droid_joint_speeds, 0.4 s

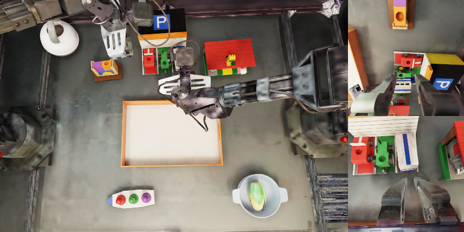R joints -5 28 13 -52 56 116, 184 -47 36, 67 1 -75, 2 -100 0, 14. L joints 36 9 10 -7 59 35, 240 110 132, 4 -27 -96, 100 10 1, 31. Camera -108 -17 725, 22 1 -98, -4 -100 -2

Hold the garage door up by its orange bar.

[0.00, 0.01, 0.00, 0.00, -0.01, 0.01, 0.80, 0.09, 0.12, -0.16, -0.03, 0.08, 0.16, 0.50]
